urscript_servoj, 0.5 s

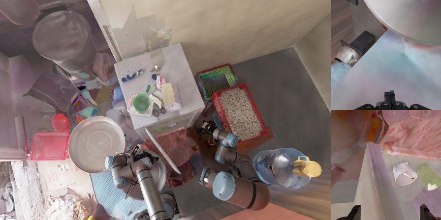R joints 52 -92 154 -171 -48 -42, 451 -181 283, 61 38 -70, -30 92 24, 87. L joints 97 -95 127 -93 -144 88, 312 182 387, -19 -84 -51, 84 13 -52, 1. Camera 266 142 1705, 25 -9 -96, -31 -95 0
servoj([0.9068, -1.6052, 2.6868, -2.9809, -0.8326, -0.7357]) # right
rq_move(1) # right
servoj([1.6995, -1.6565, 2.2215, -1.6248, -2.5081, 1.5410]) # left
rq_move(252) # left

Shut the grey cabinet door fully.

servoj([0.8273, -1.6542, 2.6333, -2.8168, -0.7301, -0.8315]) # right
rq_move(0) # right
rq_move(253) # left
